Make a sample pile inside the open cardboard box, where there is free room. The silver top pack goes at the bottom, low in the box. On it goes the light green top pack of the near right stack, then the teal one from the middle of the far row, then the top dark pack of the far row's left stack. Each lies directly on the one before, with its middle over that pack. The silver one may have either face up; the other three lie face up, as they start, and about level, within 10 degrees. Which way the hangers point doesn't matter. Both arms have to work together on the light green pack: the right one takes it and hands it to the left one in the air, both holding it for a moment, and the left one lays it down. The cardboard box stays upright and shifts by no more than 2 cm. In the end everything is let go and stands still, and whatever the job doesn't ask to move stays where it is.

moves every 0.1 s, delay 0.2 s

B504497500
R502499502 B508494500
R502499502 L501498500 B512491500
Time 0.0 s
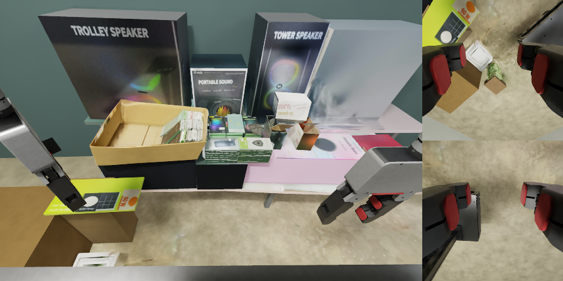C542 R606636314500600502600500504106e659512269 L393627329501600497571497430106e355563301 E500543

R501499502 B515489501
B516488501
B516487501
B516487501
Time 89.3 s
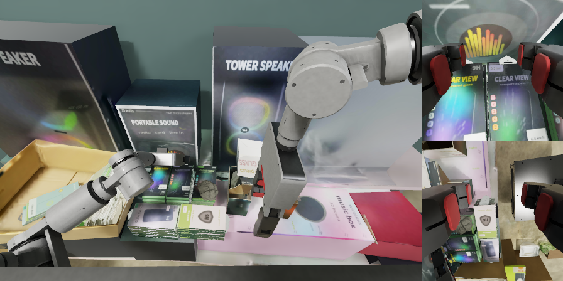C543 R544636317500600499490499400106e597495286 L461672400512574566599494489106e404618284 E500543

L500501489490500500500
L500501486490499499500
L501500485491500500500
L501499485492500500500
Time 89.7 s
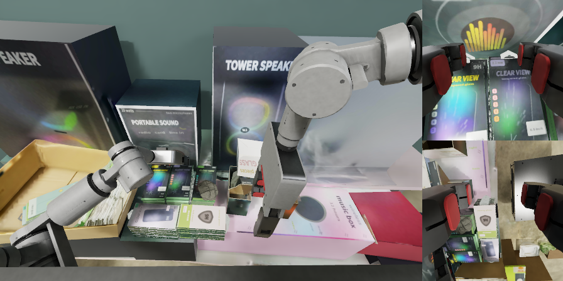C543 R544636317500600499490499400106e597495286 L460672397511579560599494490106e405616287 E500543

L501500487493500500500
L500501487493500500500e498485513
L500500486492500500500e497483515
L500500485491499500500
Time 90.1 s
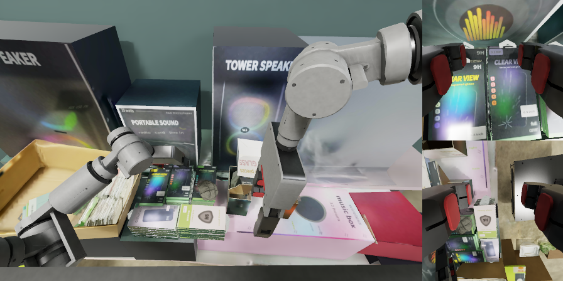C543 R544636317500600499490499400106e597495286 L461672391512585551599492490106e407611291 E500543

L501500486493500500500
L501500486493500500500
L500501486492500500500e499484511
L501500486492500500500e498482512
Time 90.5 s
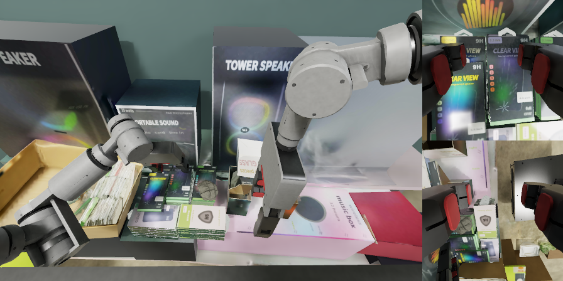C543 R544636317500600499490499400106e597495286 L461673385511591541599492491106e408605296 E500543

L501500487493500500500
L500500487493500500500
L500501486492500500500
L501501485492500500500
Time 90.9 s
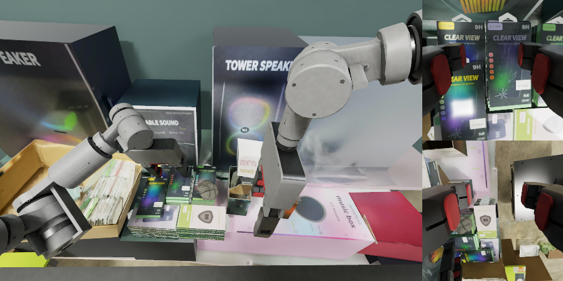C543 R544636317500600499490499400106e597495286 L461673380511595531599491492106e408599300 E500543

L501500487493500500500e497484509
L501500486494500500500e494485508
L500499486495499500500
L500500486495500500500
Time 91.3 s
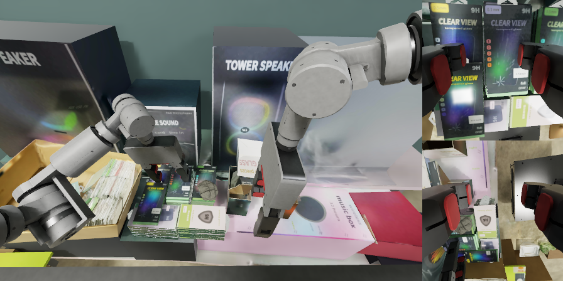C543 R544636317500600499490499400106e597495286 L462674374512597520599489493106e409594303 E500543

L500500487495500500500
L501500486497500499500
L500500485e490503499
L500501485e489504499
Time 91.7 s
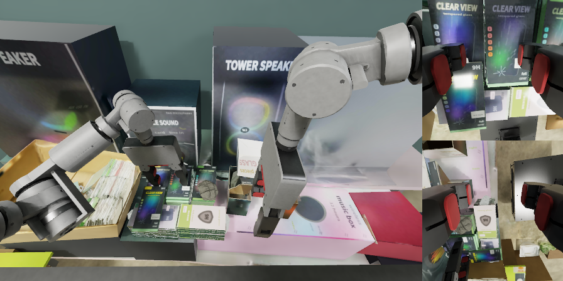C543 R544636317500600499490499400106e597495286 L461674368512598514599489494106e409591304 E500543

L499501485
L499500490
L499501490
L500500488
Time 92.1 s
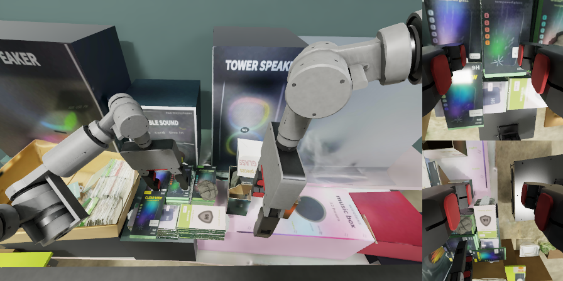C543 R544636317500600499490499400106e597495286 L462673363513598514599488494106e406594303 E500543

L500500485
L499501485e493503498
L499501491e494500500
L499495499
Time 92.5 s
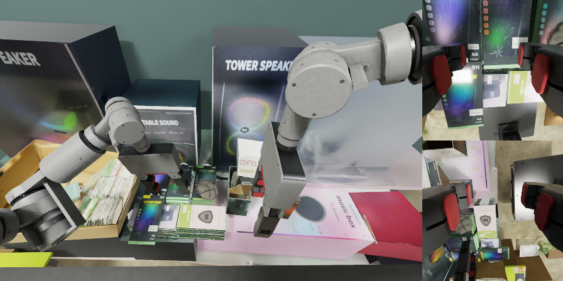C543 R544636317500600499490499400106e597495286 L462673357513598514599488494106e405596302 E500543

L500488504498500500500
L501487504
L503487500
L503487496499500500500
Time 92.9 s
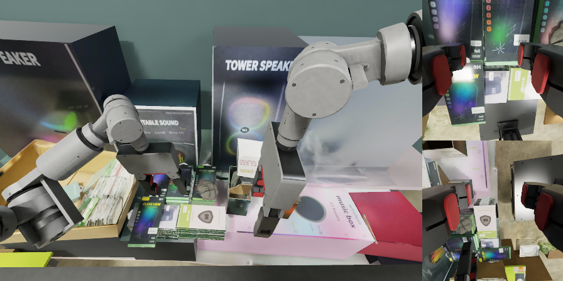C543 R544636317500600499490499400106e597495286 L461671357512599512599489495106e404594303 E500543

L503487495e501486506
L504487496499500500500e500486506
L503488495
L503487495498500500500
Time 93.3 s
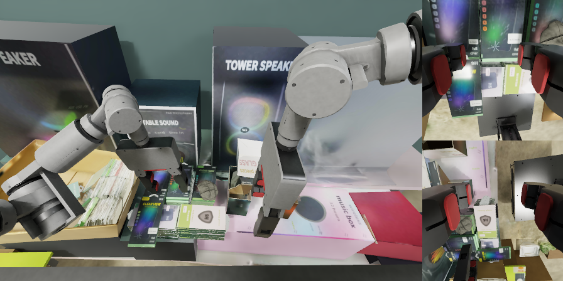C543 R544636317500600499490499400106e597495286 L463666355512599511599488495106e405590305 E500543

L504487495
L504487496
L502493497
L500498499e499494502
